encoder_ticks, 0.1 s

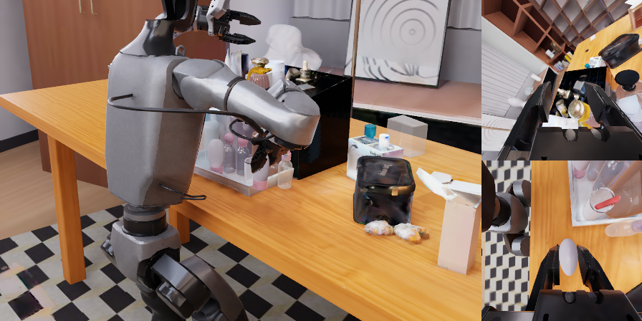R joints -31 -73 26 -47 31 52 56, 168 -103 91, -6 49 -87, 100 4 -4, 26. L joints -49 67 9 -28 -29 40 -49, 321 105 339, 66 -73 -17, -61 -38 -69, 50. Camera -593 -972 530, 59 73 -35, 78 -63 1
1697,1216,2339,1513,2400,2642,2691,26,1489,2809,2150,1726,1718,2499,1488,50

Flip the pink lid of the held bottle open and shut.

1688,1216,2387,1526,2380,2626,2666,12,1488,2814,2147,1737,1725,2506,1494,50
